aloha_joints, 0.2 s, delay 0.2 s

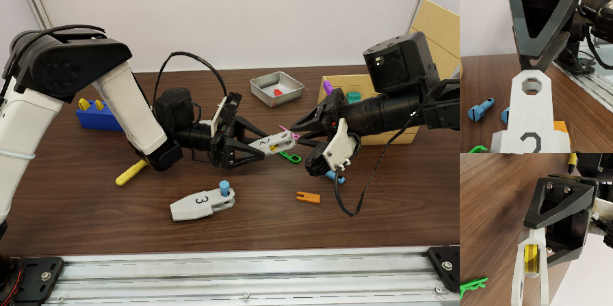R joints 49 68 29 7 -11 -102, 208 -114 125, 40 74 -54, 17 52 84, 24. L joints -45 137 59 79 62 -2, 229 -44 77, -31 -95 1, -95 31 1, 49. Camera -215 10 454, 75 1 -66, -1 -100 -3
[-0.794, 2.390, 1.036, 1.375, 1.090, -0.028, 0.56, 0.856, 1.194, 0.505, 0.116, -0.200, -1.783, 0.27]

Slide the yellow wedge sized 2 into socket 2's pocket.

[-0.794, 2.390, 1.036, 1.375, 1.090, -0.028, 0.06, 0.829, 1.015, 0.503, -0.100, -0.201, -1.769, 0.44]
